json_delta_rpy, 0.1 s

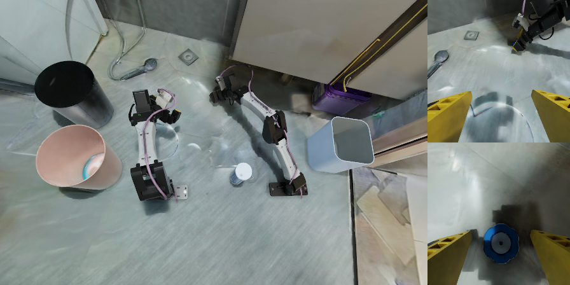R 566 25 27, 54 32 -78, 51 -86 -1, 94. L 369 293 197, 63 -44 -64, -58 -81 -1, 94. Camera -119 185 1045, 34 -10 -93, -4 -99 10

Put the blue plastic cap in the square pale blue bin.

{"right": {"position": {"x": 0.0, "y": -0.4, "z": -0.5}, "rotation": {"roll": 0.1, "pitch": 0.2, "yaw": 0.0}}, "left": {"grip": 1.00}}
